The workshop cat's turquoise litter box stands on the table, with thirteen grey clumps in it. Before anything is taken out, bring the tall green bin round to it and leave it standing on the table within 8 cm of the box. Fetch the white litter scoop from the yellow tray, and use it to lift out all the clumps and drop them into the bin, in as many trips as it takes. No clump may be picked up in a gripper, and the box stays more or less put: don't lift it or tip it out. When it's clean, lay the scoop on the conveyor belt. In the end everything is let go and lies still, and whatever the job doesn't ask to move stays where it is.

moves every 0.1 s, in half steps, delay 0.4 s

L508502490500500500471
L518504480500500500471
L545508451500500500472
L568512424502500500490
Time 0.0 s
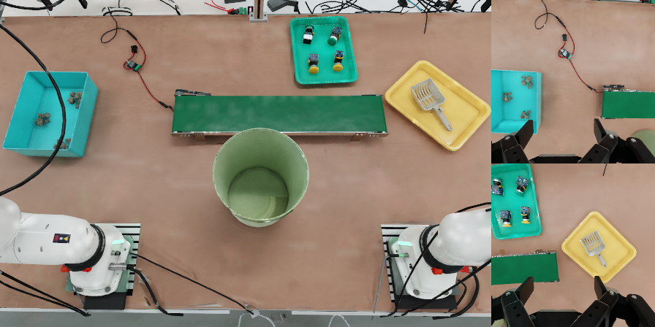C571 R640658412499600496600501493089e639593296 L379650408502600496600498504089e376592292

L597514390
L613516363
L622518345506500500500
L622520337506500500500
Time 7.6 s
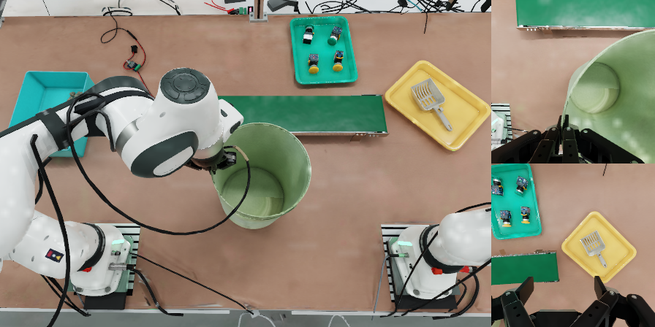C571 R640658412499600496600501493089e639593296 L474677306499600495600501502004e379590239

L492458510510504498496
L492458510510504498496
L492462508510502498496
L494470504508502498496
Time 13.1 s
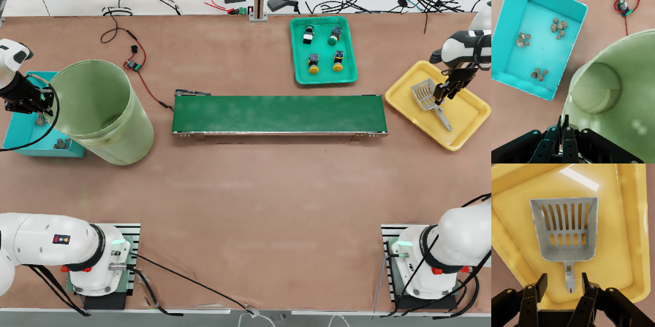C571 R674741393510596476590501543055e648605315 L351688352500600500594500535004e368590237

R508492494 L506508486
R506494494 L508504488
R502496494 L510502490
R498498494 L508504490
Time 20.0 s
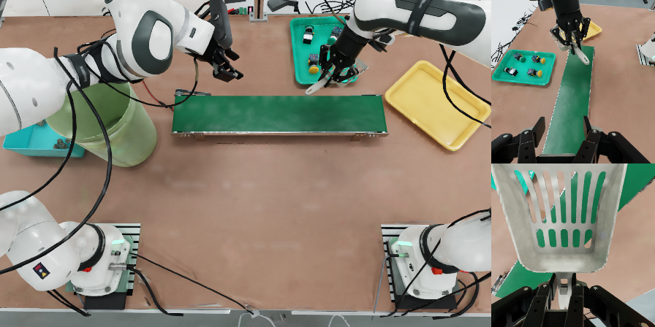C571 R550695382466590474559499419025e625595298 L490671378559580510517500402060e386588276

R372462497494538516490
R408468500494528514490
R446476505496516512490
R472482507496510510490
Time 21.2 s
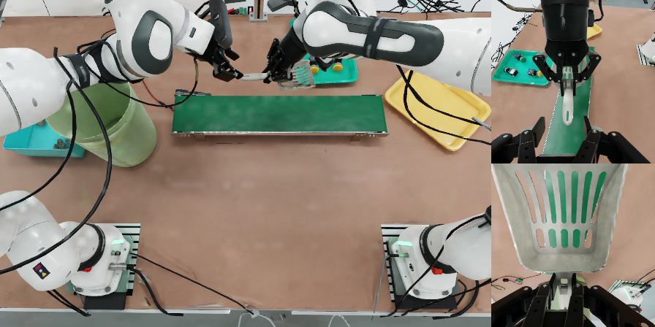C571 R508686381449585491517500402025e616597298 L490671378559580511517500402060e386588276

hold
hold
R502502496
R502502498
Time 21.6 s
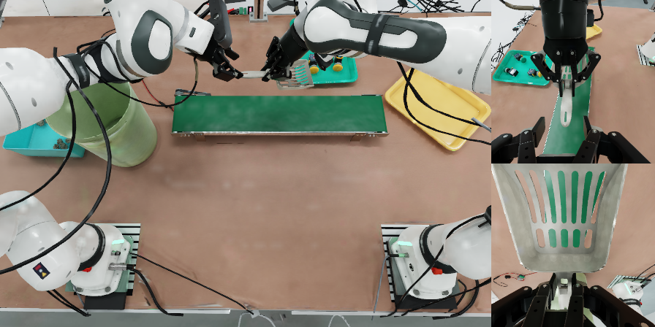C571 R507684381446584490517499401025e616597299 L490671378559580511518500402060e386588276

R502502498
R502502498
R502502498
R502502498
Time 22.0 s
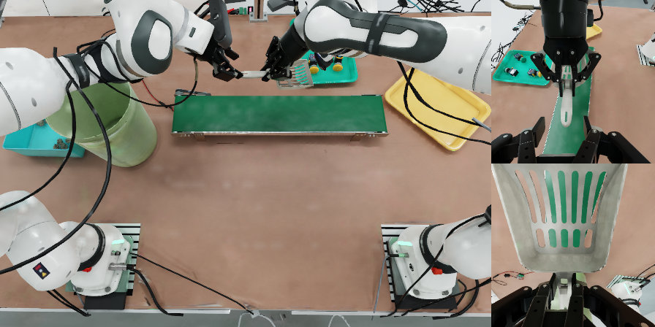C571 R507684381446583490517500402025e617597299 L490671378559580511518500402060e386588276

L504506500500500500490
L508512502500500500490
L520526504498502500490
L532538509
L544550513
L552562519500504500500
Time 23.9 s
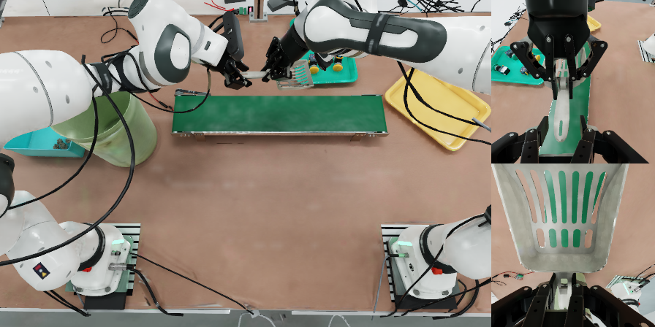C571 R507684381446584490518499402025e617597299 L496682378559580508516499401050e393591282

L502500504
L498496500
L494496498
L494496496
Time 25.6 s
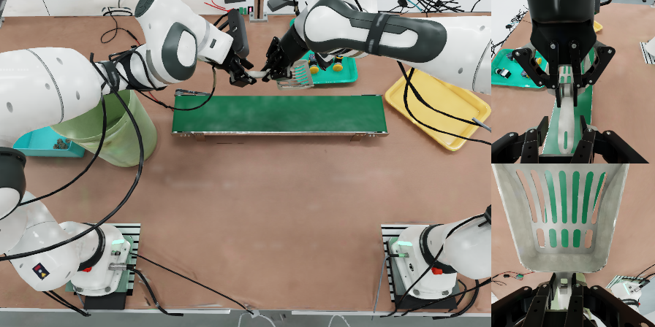C571 R507684381446584490518499402024e617597299 L500683380560580509515500401050e395592284

hold
hold
L502500500500500500460
L502500500500500500460
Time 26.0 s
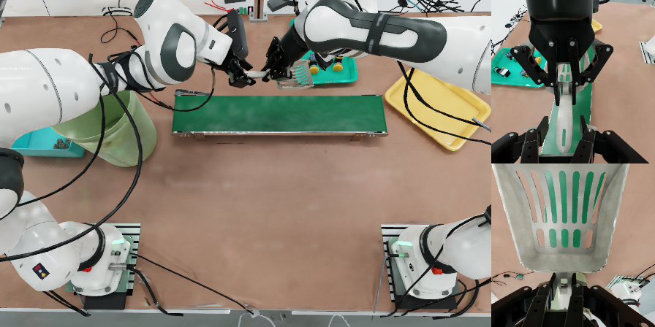C571 R507684381446584490518499402024e617597299 L499683380560580509516499401050e395592283

L502500500500500500460
L500500502500500500469
L500500502500500500478
L500500502500500500478
L500500502500500500478
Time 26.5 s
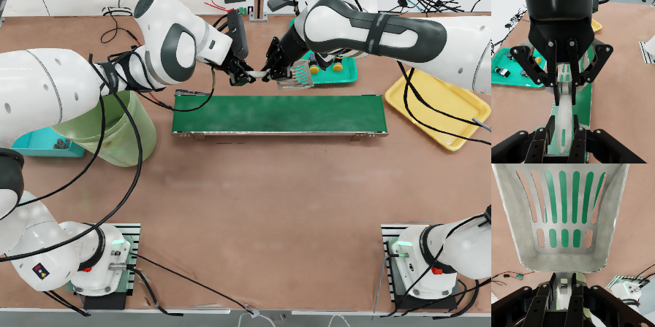C571 R507684381446584490518499402024e617597299 L499683380560580509515499401027e395592283

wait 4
R500500498500500498531
R500500498500500498531
R500500498500500498531
R500500500500500498520
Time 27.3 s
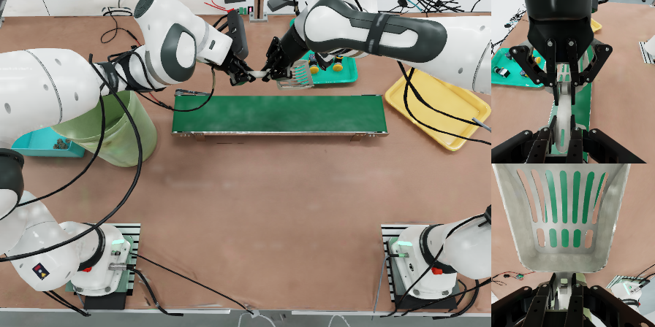C571 R507684381446584490518499402024e617597299 L499683380560580509515499401022e395592283

R502500502500502498507
R504500502
R504500502
hold
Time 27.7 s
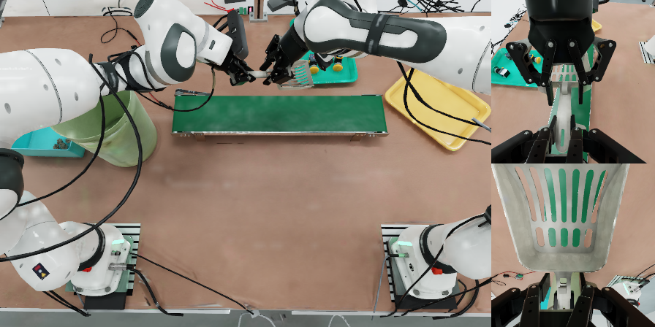C571 R507684381446584490518499402052e617597299 L499683380560580509515499401022e395592283

hold
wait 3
R508490502
R514480502
R538450507502498500500 L502504500
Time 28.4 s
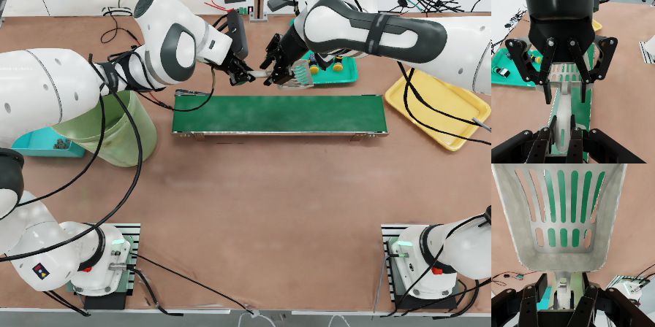C571 R507684381446584490517499402055e617597298 L499683380560580509515499401022e395592283

R560424509502496498500 L502508500
R598408512504488490500 L494496492500494502490
R628402515506480484500 L488484484500488502490
R658414516509468474500 L473444467500476504490
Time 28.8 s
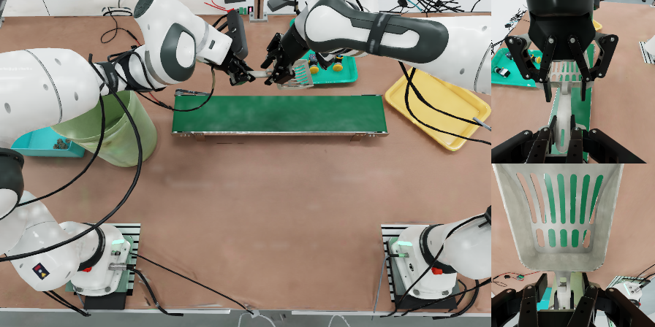C571 R508683381447584490517499401055e617597297 L499683380560580509515499401022e395591283

R674428518513456468500 L455406449500466508490
R684444520515450466500 L431382440500450510490
R682452522517446464500 L412374436500440510490
R682454522521444464500 L385402453498424512490
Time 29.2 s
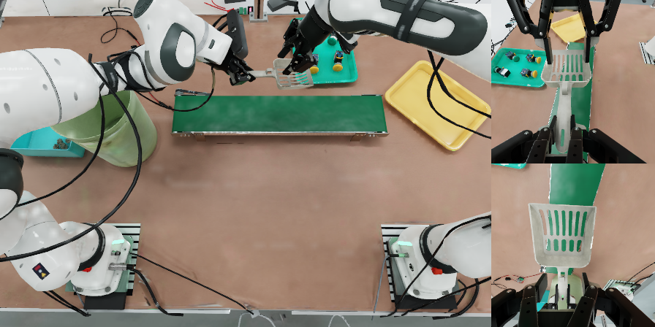C571 R523671382454588489522499402055e622593292 L499682380559580509517499401022e393591282

R680454520523444467500 L365432473496412514490
R666454516523446471500 L348462494490400516490
R654456512523450473500 L340476508488394516490
R616470507518458480500 L338478516486388514490
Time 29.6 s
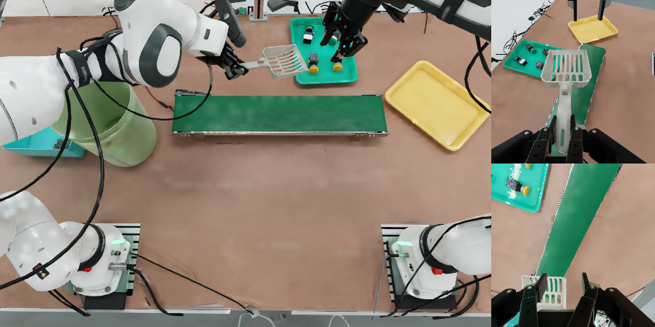C571 R557661385479597488545499411055e627590286 L490664374550583523544499410022e383587270

R582484500512468486500 L337476520486386512490
R542498497506476494500 L339472520486384510490
R516506498502484498500 L341466524486384508490
R502510502502486500500 L345462528484382506490
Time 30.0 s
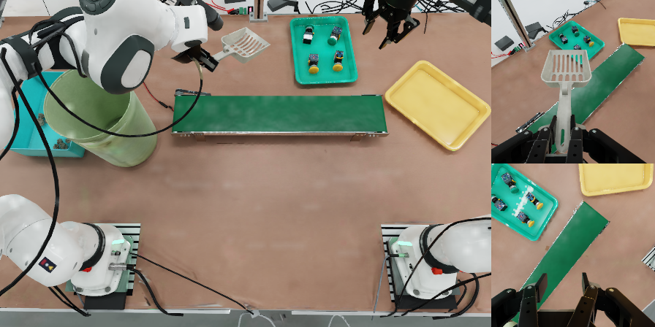C571 R582653388497600497563500423055e631589280 L467658374527589536582498443022e376586258

R498510506502488500500 L347460530484382504490
R496508506502490502500 L347460534486382500490
R494506508502490502500 L351462538486382498490
R494504508502492502500 L353466542486382496490
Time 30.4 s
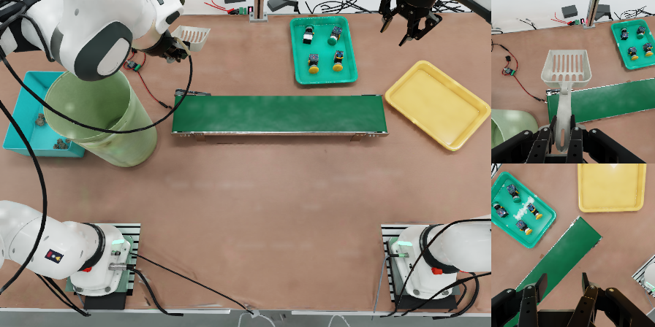C571 R587652387500600499567499426055e632588276 L446656376505594534600498491022e376587253

R494502506 L353470544486382494490
R494502504 L355472547488382490490
R496502502 L357472547490382486490
R496500502 L361472545492382482490
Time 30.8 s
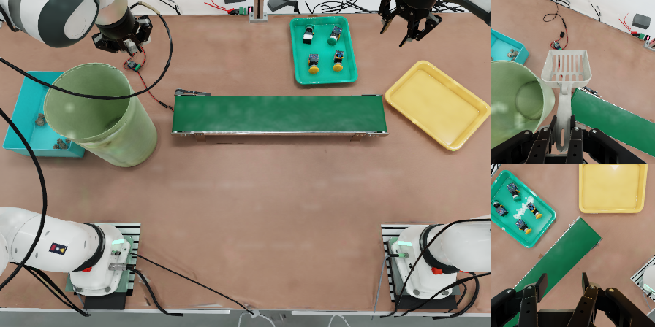C571 R588652387501600499569499428055e632588276 L422650377490597521587499549022e378587254

L363470541495382478490
L363470541499382478490
L363470541501380478490
L363470541505380478490
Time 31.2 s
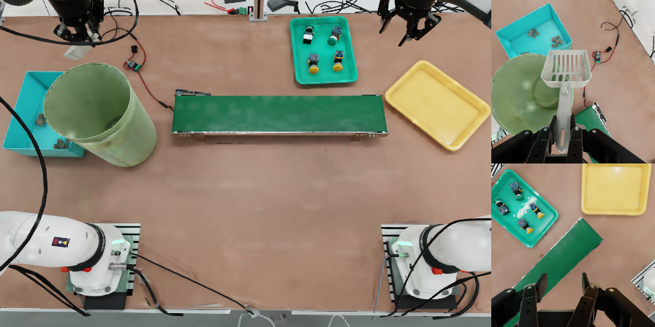C571 R587653387500600500571500429055e632588276 L395646382487599505539500592022e378586261

L363472541507380478490
L361472541508380480490
L359474541510382482490
L369496541512390484490
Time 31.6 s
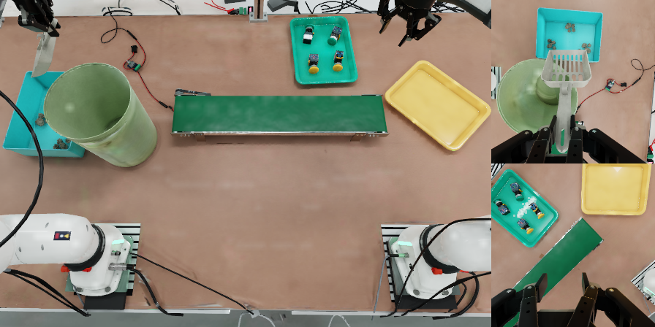C571 R587653387500600500571500429055e632588276 L375642385497600500488499599022e376586266

L377516543514398488490
L395564537512414492490
L411606530508428494490
L425644522506440496490
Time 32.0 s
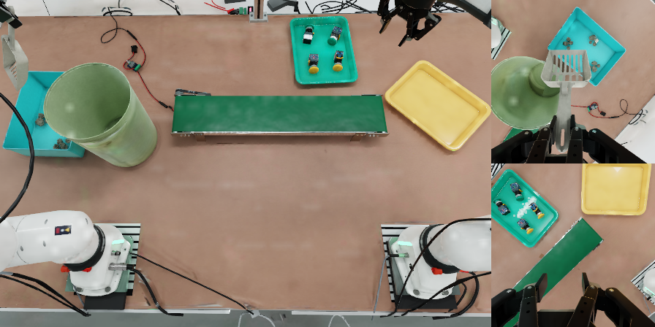C571 R587653387500600500571500429055e632588276 L353638388506600505435500576022e374586268

L434666514506446496490
L438674511506450498490
L438674507506452498490
L440670505506456498490
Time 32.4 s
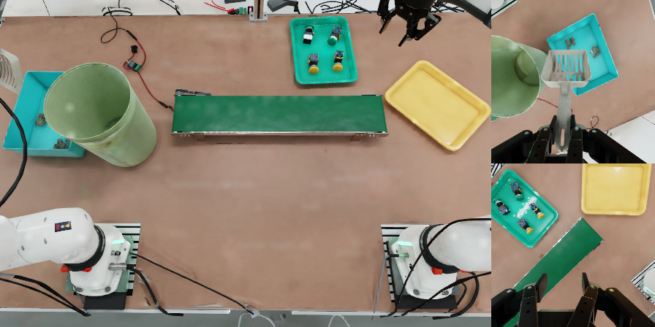C571 R587653387500600500571500429055e632588276 L336645392506599513410500544022e372587270

L442666507506458498490
L454658509504464500490
L466652509504470500490
L482644512504480500490
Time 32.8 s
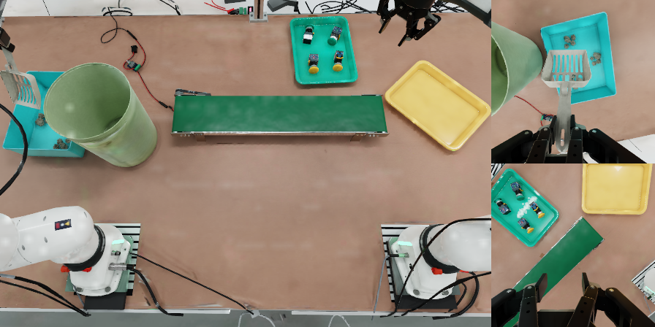C571 R587653387500600500571500429055e632588276 L326670393504599516403500522022e370587272

L492638512504486500490
L496622510502490502490
L500610510502494502490
L502586512
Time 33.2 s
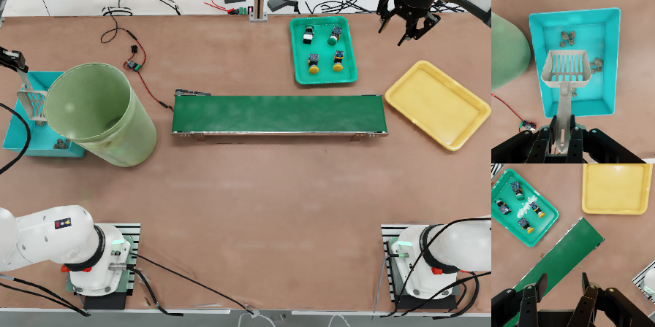C571 R587653388500600500571500429055e632588277 L318693393502598518400501508022e368588279

L506570512
L506554512
L508544510
L508534508
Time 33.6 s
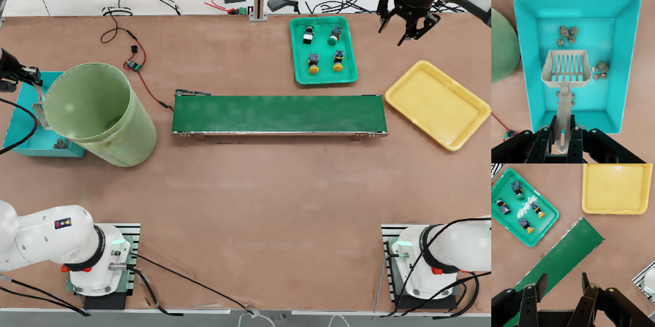C571 R587653388500600500571500429055e632588277 L317711393501598517400501503022e365591287

L508526508
L508518506
L508510506
L508508506
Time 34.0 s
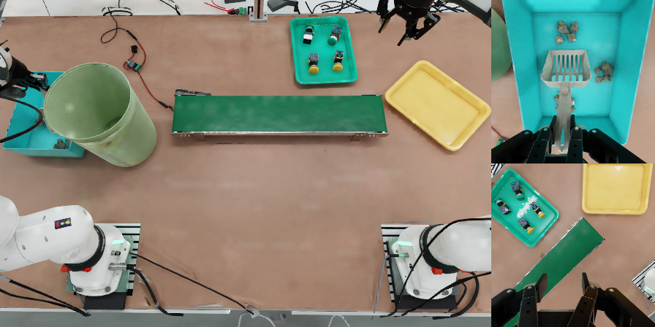C571 R587653388500600500571500429055e632588277 L317719393502599517400501502022e363593292

L508506506
L508506506
L508506506
L506506504
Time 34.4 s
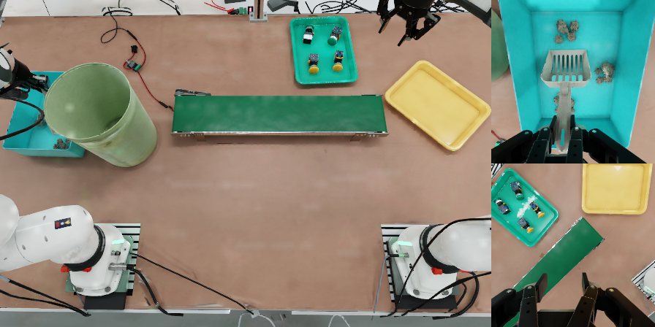C571 R587653387500600500571500429055e632588277 L317721393502599517400501502022e363593293

L502504502
hold
hold
hold
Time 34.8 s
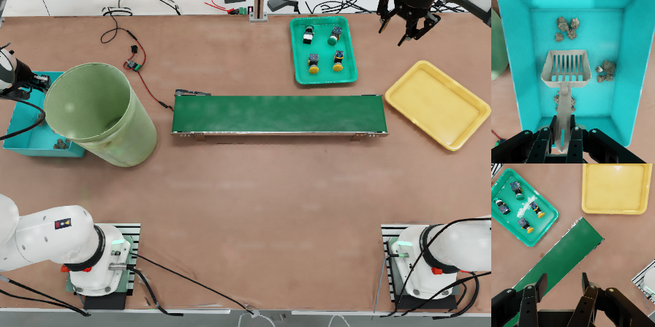C571 R587653387500600500571500429055e632588277 L318722394501598519400500503022e363593294

L500502500
L502502500
hold
L504502498
L504504494498500498490
L502506490
L500508484496500498490
L501508476
L499508470494502500490
L497508466494502500490
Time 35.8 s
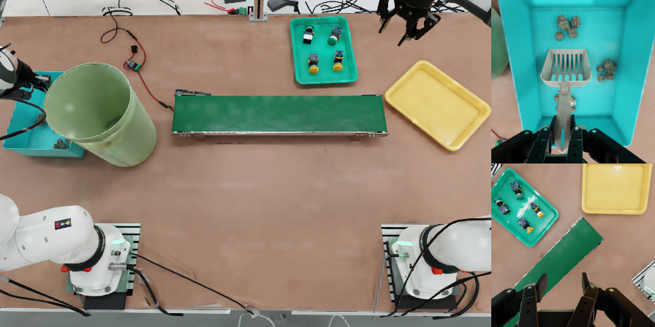C571 R587653387500600500571500429055e632588277 L318722394501598519400500503022e364593294

L495504462494500500490
L493502460494500500490
L493500458494500502490
L493498456494502502490
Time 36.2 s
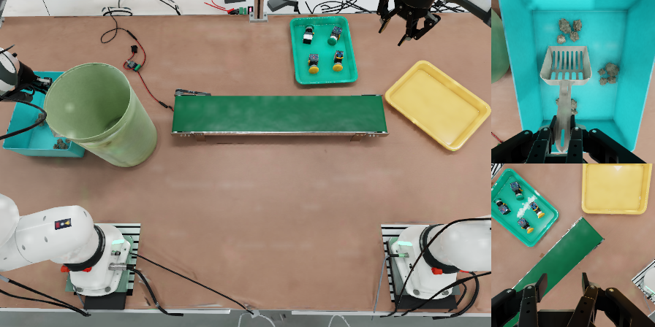C571 R587653387500600500571500429055e632588277 L319724392501598518400501503022e364593294

L495496454492502502490
L493492452492502502490
L493490452492502504490
L493490450492502504490
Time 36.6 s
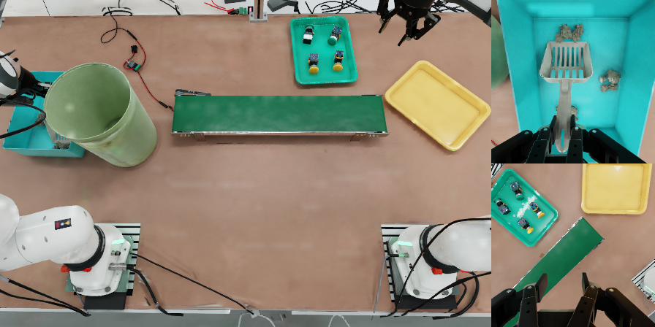C571 R587653387500600500571500429055e632588277 L319727388502599515400502502022e363593294

L493488452492502504490
L495486454494502504490
L495484460494502504490
L495482464494502504490
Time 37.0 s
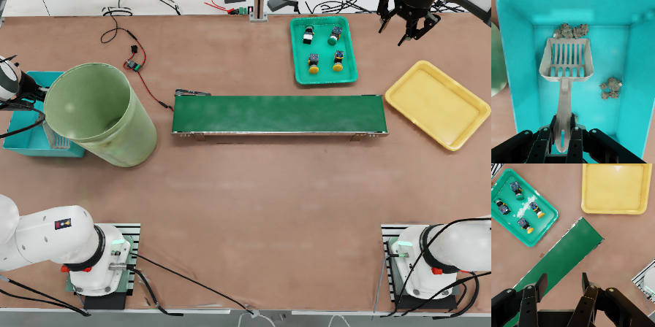C571 R587653387500600500571500429055e632588277 L319728385502599513400502502022e363593293

L493480472
L493480476
L492478480
L492478480
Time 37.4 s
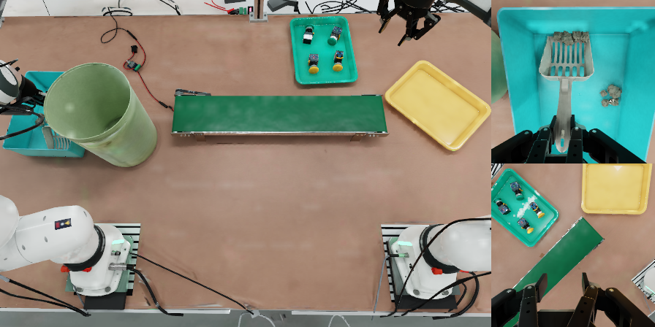C571 R587653387500600500571500429055e632588277 L319730381502599511400502502022e363593292

L492478480
L492478480
L494480480
L498484484
L500492490
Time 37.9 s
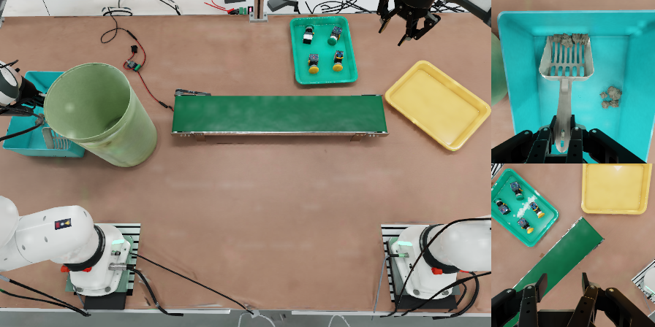C571 R587653387500600500571500429055e632588277 L319730381502599511400502503022e364592291

L502498496
hold
L500506502
L500506502
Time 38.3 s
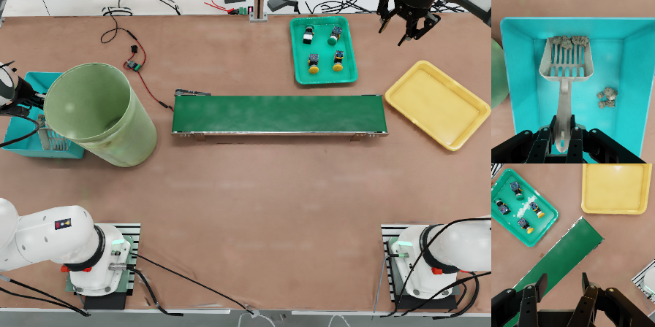C571 R587653387500600500571500429055e632588277 L318727378501600510400500504022e364591289

L500506504
L500504504
L498504504
L498504504
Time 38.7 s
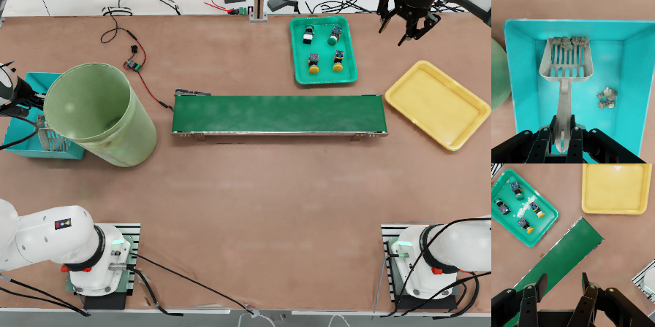C571 R587653387500600500571500429055e632588277 L318727378501600509400501503022e364591288

L498504504
L498504504
L498500506502500500490
L498498508
L500490514
L499482522
L499474536494500500490
L501466550488500500490
L498460564478500499490
L498458574472500501490
L498454580466500501490
L496452582462502503490
L502438578462506503490
L508428572462510505490
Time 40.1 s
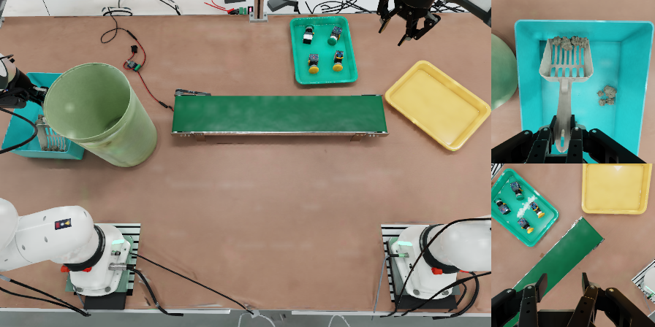C571 R587653387500600500571500429055e632588277 L319721382502600500400502503022e364592291

L527406559470522505490
L545386547476532503490
L563366530482542504490
L576350514486552502490e542484483
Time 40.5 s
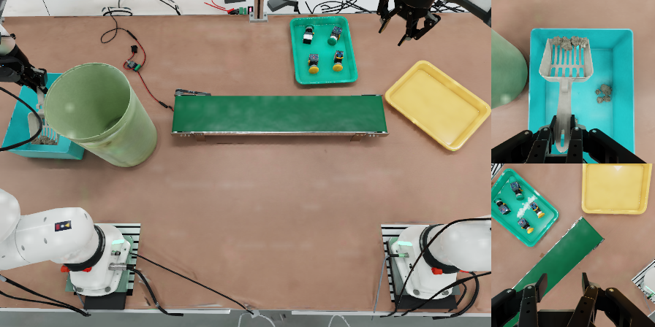C571 R587653387500600500571500429055e632588277 L319713388501598482400501503022e363596299

L580340500490558502490
L584334488492560500490
L593342478494560500490
L599354472496560498490
